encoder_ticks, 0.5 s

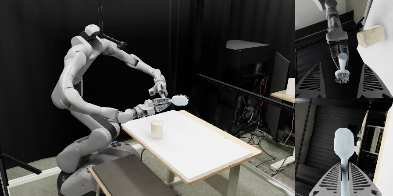R joints -34 -58 -57 -103 126 5 33, 569 -33 235, 71 69 16, 26 -4 -96, 22. L joints 32 62 38 -95 69 -35 32, 514 32 230, 36 -93 -8, 32 20 -92, 119. Camera 999 -1681 880, -31 89 -34, 94 33 0
1658,1392,1399,874,3480,2108,2420,22,2413,2759,2484,962,2829,1650,2411,119

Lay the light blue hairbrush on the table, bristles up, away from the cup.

1658,1392,1399,874,3479,2107,2420,0,2384,2706,2503,974,2840,1650,2372,120
